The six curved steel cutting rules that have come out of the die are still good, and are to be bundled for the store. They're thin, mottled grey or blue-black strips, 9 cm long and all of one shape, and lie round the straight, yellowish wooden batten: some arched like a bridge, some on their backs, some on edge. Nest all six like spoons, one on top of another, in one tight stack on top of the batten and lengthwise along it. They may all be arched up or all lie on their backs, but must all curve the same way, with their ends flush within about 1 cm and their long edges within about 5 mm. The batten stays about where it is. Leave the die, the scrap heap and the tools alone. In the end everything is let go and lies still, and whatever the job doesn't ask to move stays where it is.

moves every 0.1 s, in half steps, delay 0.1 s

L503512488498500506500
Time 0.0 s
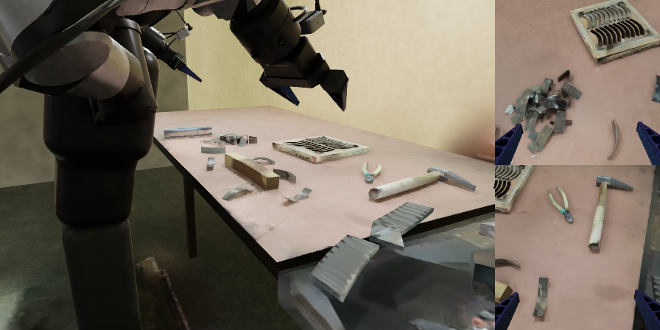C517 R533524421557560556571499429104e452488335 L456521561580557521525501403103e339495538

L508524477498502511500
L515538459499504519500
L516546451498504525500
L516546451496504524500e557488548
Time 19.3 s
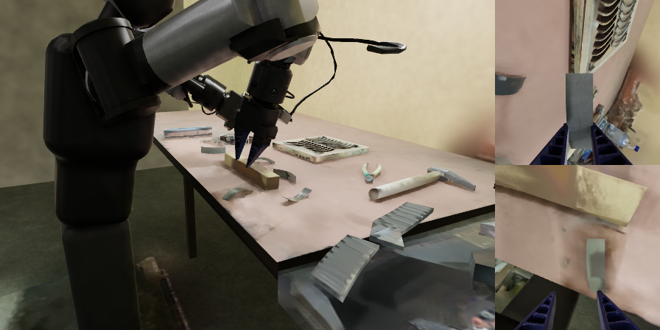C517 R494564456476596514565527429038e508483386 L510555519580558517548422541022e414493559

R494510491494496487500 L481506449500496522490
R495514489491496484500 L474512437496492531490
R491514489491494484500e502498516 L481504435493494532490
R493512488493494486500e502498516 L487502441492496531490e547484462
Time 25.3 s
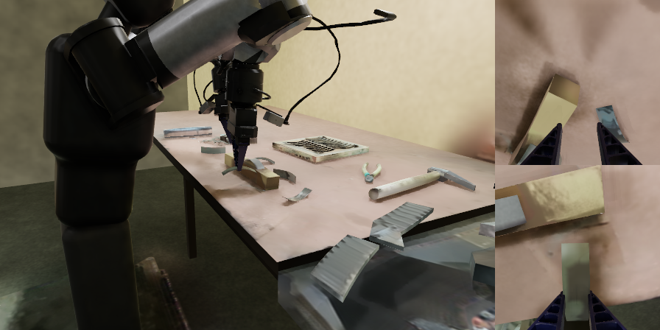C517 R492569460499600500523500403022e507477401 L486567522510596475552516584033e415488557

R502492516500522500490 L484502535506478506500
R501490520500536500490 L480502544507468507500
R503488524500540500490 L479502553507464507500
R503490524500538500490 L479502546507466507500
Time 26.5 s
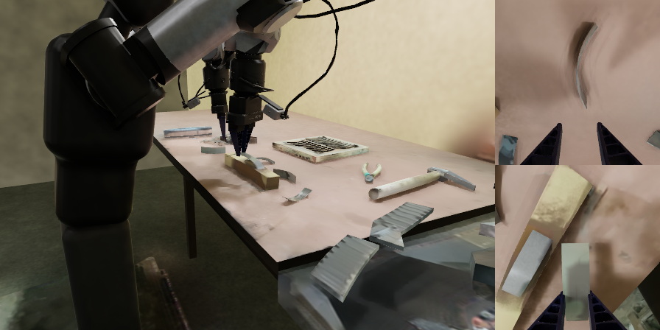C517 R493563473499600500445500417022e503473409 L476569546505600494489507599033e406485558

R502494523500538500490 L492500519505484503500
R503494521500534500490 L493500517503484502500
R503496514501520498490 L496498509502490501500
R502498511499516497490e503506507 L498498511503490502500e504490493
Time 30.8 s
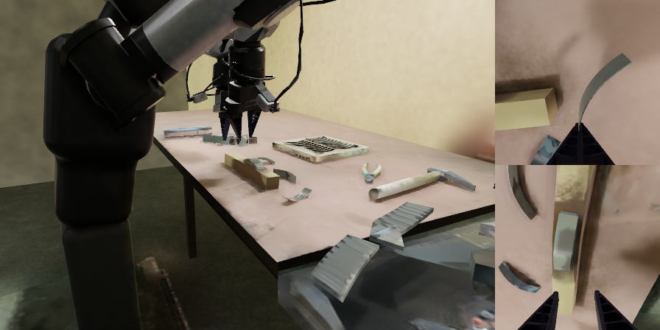C517 R496554481504598521421516441034e503471400 L478565524490597476464519591001e420484553

R478472493521478494508 L518468445481498507499
R480470494523478494508 L518468440480500508499
R484480494517484497500 L516476458487500506499
R486480496519482493500 L516476458487498506499
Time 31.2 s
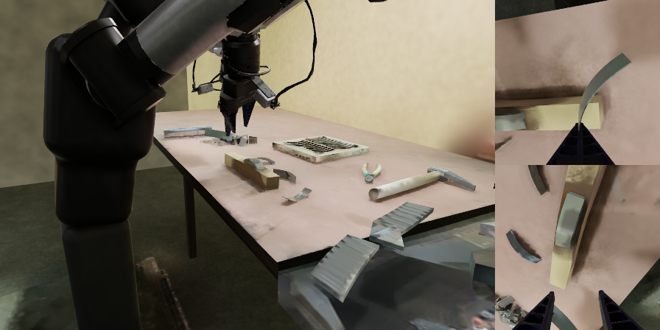C517 R492548480504594535431528434041e502472387 L482559512485592463462529588001e426485549

R482476495524476492500 L514470450483498508499
R480476494527472492500 L518470447482500505499
R484478494527474492500 L517474453485498504499
R486480496526476493500 L513476458487498506499
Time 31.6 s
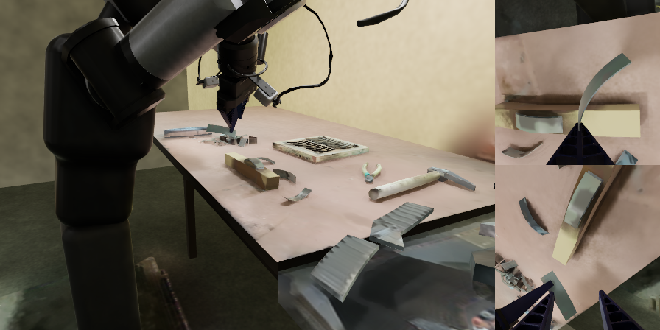C517 R489542479501584554447546429042e500476374 L485554501481585451459539583001e432486546

R486480496525476495500 L511478462487500506499
R486484496525476495500 L512480467488500504499
R489486495525476495500 L511482469491500503499
R491488496525478495500 L509484472491500503499
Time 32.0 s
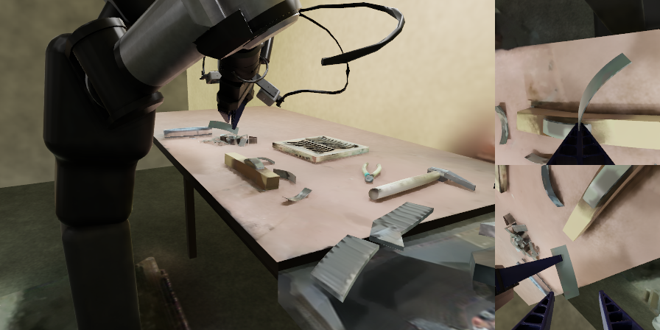C517 R486538478493573568464562430042e497481364 L487550493478580444457544579001e436488543

R494488498523480494500 L507486476491500503499
R494492498517484497500 L507488478493500503499
R496494499511490498500 L506488480493500503499
R500496500507496500500 L503490488
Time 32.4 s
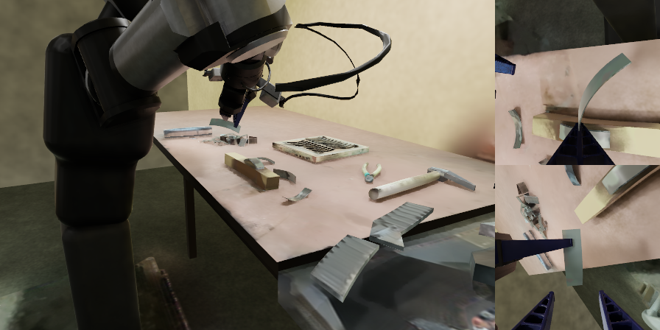C517 R485536477487564576475572435042e494484358 L488547488476576439456548576001e438489542

L503492492
L502492489497500501499
L503492488
L504492491496500502499
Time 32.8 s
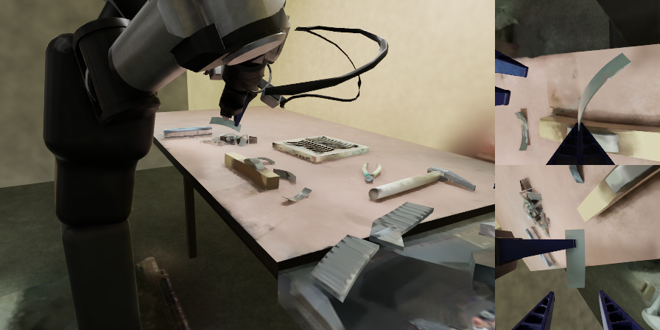C517 R485536477486563577475573436042e494484357 L489547487476575438455548575001e439489541

L504492491
L503494492
L502494494497500501499
L502494494
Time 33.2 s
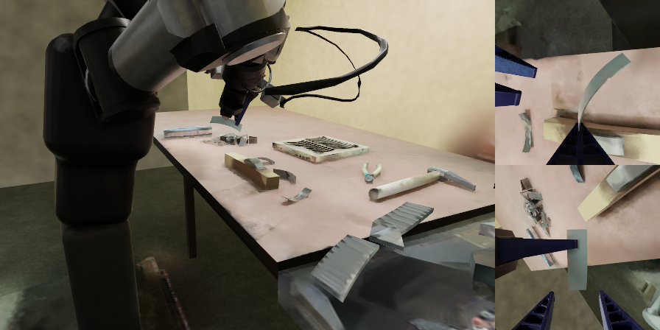C517 R485536477486562577475573436042e494484357 L489546485475573436454549574001e440490540

L502496497
hold
hold
hold
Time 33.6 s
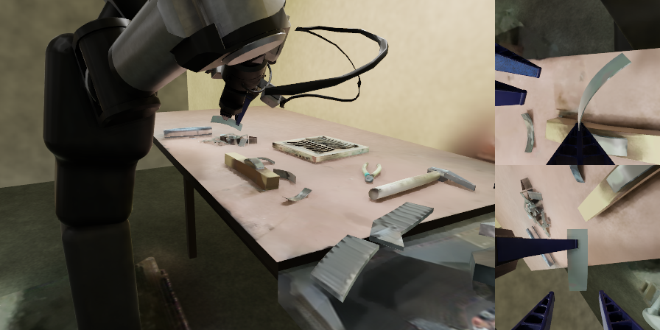C517 R485536477486562577475573436042e494484358 L489546485475572436454550574001e441490540

R497506508498502499500
R496512514
R489522524497502498500
R489530531497504498500
R486528529
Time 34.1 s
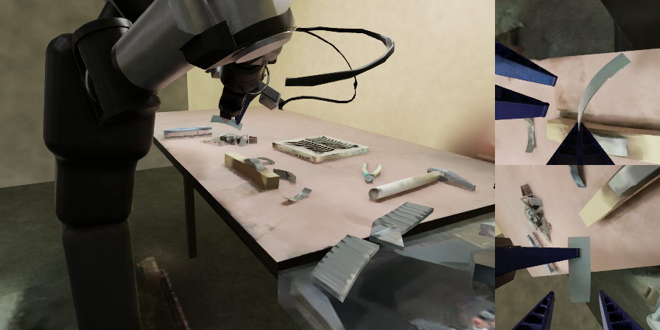C517 R485539482489563577474573436042e497484361 L489545485475572436454550574001e441490540

R489526524497500501500
R493518517
R496512509
R498506503498500499460
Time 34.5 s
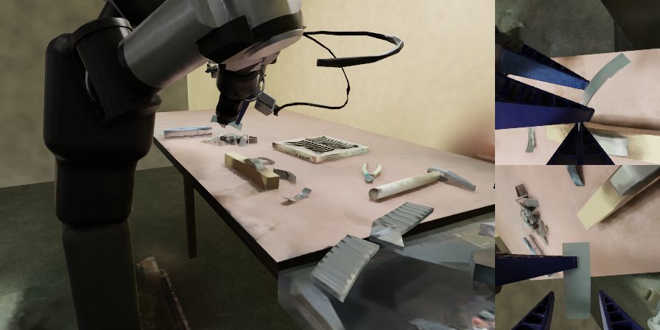C517 R483543486490564576473572436042e500483367 L489545485475572436454550574001e441490540

R499504502498500499460
R498502499498498499474
R497502501500498500479
R499502502500500500479
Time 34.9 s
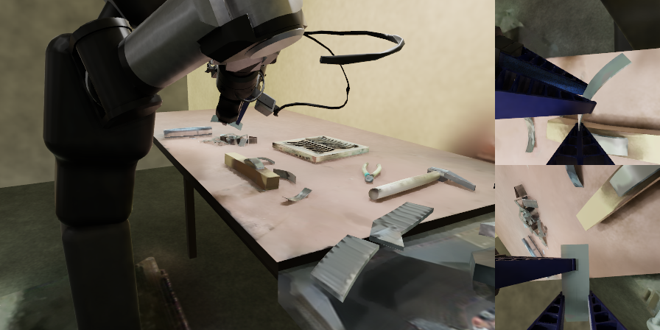C517 R483543486490565576474572435022e501482368 L489545485475573436454550574001e441490540

R499502502500500500479
L498500499500500500515
L498500499500500500515
L500500500500500500511
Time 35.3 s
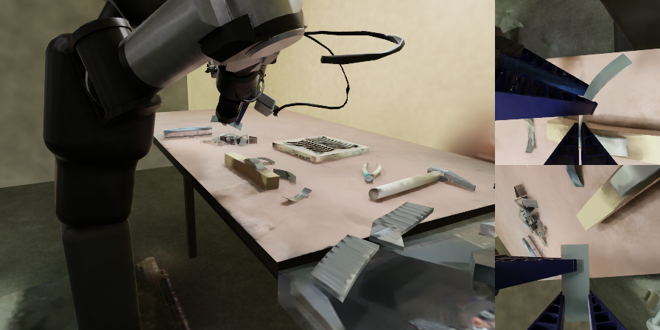C517 R483543487490565576474572435022e501482368 L489545485475572436455550574014e441490540

hold
hold
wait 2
R499502497 L503492509
R499504494 L506484516
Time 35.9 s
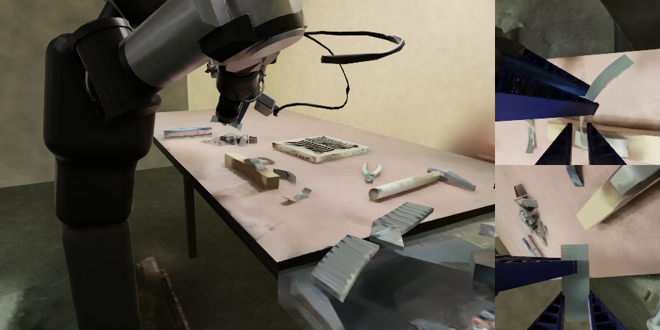C517 R483544486490565576474572435022e501483368 L489545486475572436454550574015e441490539

R500510493497502501490 L513480528502502497500
R502514489496504499490 L517480540504504493500
R513516492489510502490 L523502549512504486500
R522516496481516504490 L524526550516508479500
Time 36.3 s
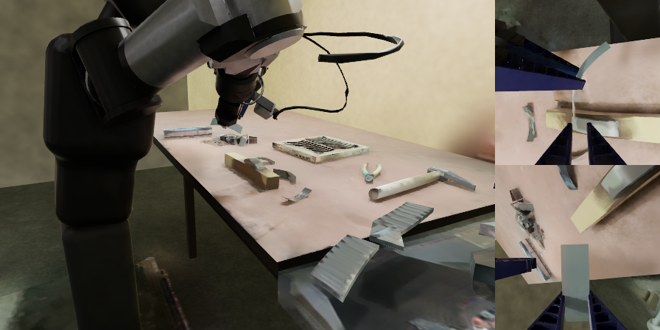C517 R483546485491567574471569434022e501482369 L492542492477575438458549576015e441489539

R529516500476522503490 L522542550518510476500
R532516502475524505490 L519550547521512476500
R529514503475524505490 L514548540522514474500
R529514503474526507490 L512544537522514474500
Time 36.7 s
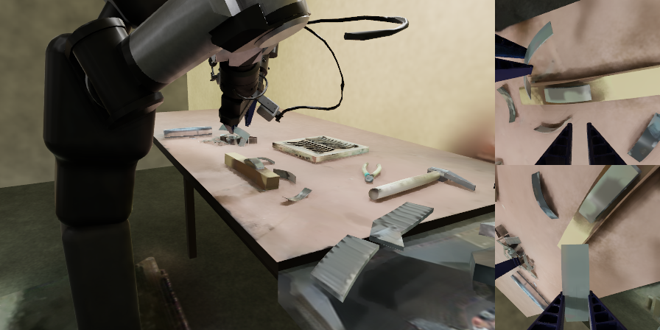C517 R489550485499579562456555429022e503479376 L497550502487587452473544586015e439488541

R524514499474524507490 L509540533522512474526
R523516498476526508490 L510538528522512474526
R520516499476526508490 L508532524521514476515
R516516498474524507490 L506530523519514474500
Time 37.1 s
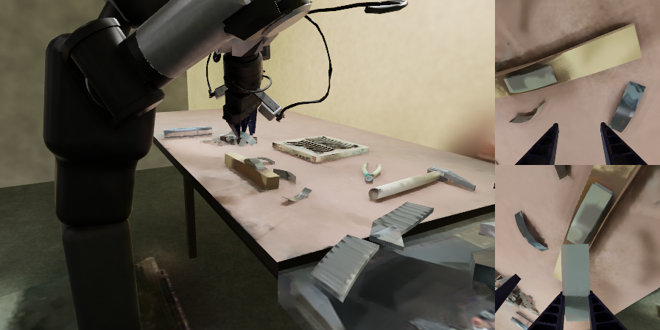C517 R494554484504590543437536431022e504475388 L501559510504595469491531595041e432485546

R513514499474526507490 L506526521518512476500e471480512
R509514497474526507490 L502526518518512481500e476482508
R506514494474524507490 L502522518517512482500
R503514495476524508490 L502522516514508483500
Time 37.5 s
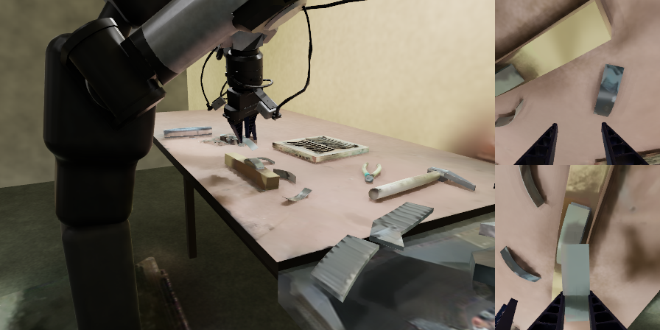C517 R495558483505597523424519438022e504472401 L503564514518596480503519598041e426482548

R501514496476522508490 L503518514513508484500
R499512494478518507490 L501516510511508488500
R501506498488512504490 L500510507507504493500
R501504498491510503490 L499510504506504494500
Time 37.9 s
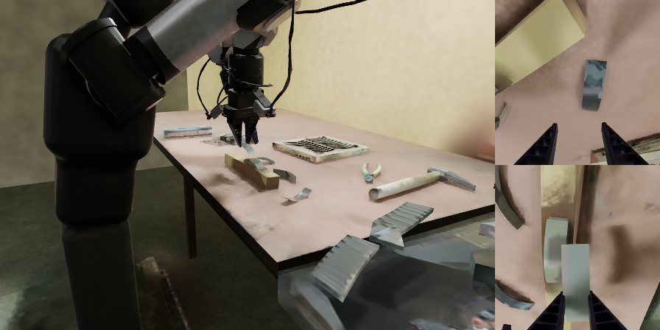C517 R495560482502600509416507446022e503472410 L504567517526596486509512599041e423482550

R498506496489508502490 L503508507507504493500
R498506496489508502490 L500510507504504493500
R498504496492506502490 L500508507506504492500
R498502499494504501490 L499510509509504489500
